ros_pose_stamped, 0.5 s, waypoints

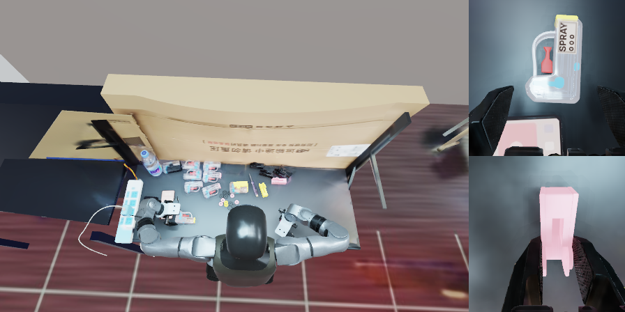R 161 -193 29, 0 6 -100, 50 87 5, 23. L 161 301 45, 0 -49 -87, -100 -2 1, 75. Camera -86 41 1152, 46 1 -89, 5 -100 1
right_pose: {position: {x: 0.1614, y: -0.1926, z: 0.0288}, orientation: {x: -0.257, y: -0.966, z: -0.027, w: 0.009}}
right_gripper: {position: 0.0229}
left_pose: {position: {x: 0.1614, y: 0.3013, z: 0.0454}, orientation: {x: 0.691, y: -0.677, z: 0.179, w: 0.182}}
left_gripper: {position: 0.0748}

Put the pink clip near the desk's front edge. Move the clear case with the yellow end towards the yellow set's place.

right_pose: {position: {x: 0.1565, y: -0.1950, z: 0.0205}, orientation: {x: -0.256, y: -0.966, z: -0.023, w: 0.016}}
right_gripper: {position: 0.0415}
left_pose: {position: {x: 0.1791, y: 0.2867, z: 0.0662}, orientation: {x: 0.705, y: -0.665, z: 0.179, w: 0.172}}
left_gripper: {position: 0.0524}
